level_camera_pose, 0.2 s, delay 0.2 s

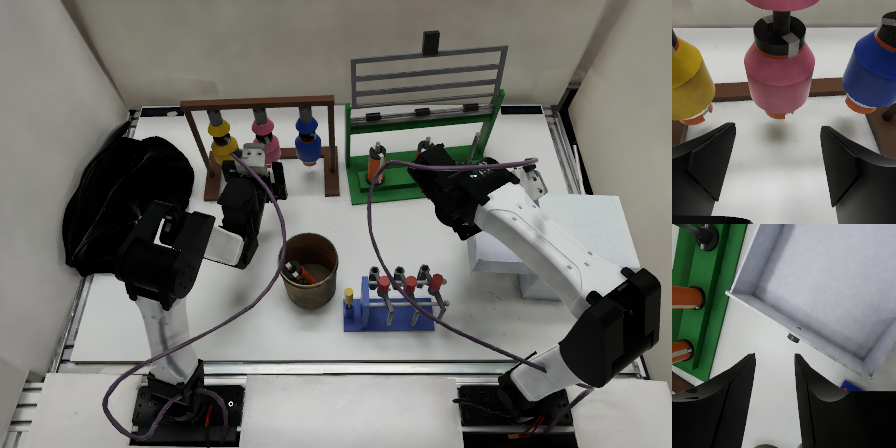R 236 751 479, 51 70 49, 41 30 -86, 32. L -179 850 665, 7 8 99, 100 -1 -7, 73. Camera 954, -1 85 52, 100 2 0
R559688370551570549541530414032 L455712416507508599600499493073

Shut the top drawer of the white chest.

R558698371563571532543503410032
